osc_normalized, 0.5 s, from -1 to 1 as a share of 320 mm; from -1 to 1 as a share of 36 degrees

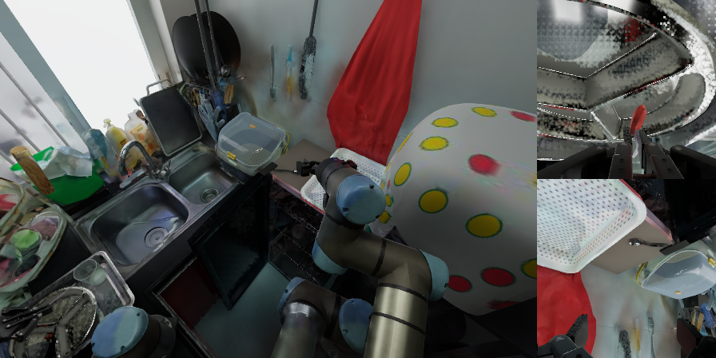R 376 -228 617, 85 1 -52, -1 100 1, 88. L 91 655 247, 64 -45 -62, 58 82 0, 9. Camera -115 -70 1104, 66 -1 -75, -2 -100 0

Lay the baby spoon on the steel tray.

[0.000, 0.000, 0.000, 0.000, 0.000, 0.000, -1.00, 0.000, 0.002, -0.018, 0.000, 0.000, 0.000, 0.99]
